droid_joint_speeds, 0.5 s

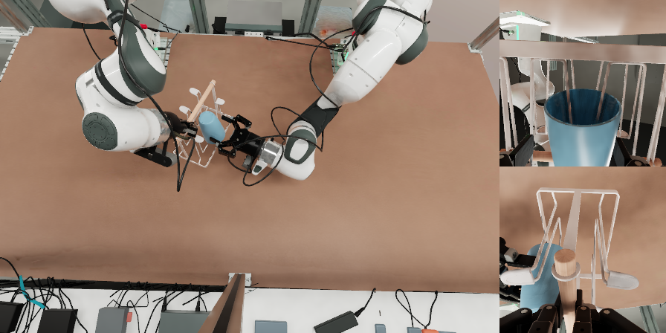R joints 24 32 -1 -70 24 79 44, 512 -177 324, -50 22 -84, -37 -93 -2, 16. L joints -18 55 -21 -80 -88 101 -46, 486 -102 259, -39 -91 11, 92 -39 1, 87. Camera 893 18 1030, -33 0 -94, -3 100 1

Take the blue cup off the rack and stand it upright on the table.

[0.00, 0.00, 0.00, 0.00, 0.00, 0.00, 0.00, 0.99, -0.02, 0.02, -0.02, 0.02, -0.02, 0.02, 0.02, 0.01]
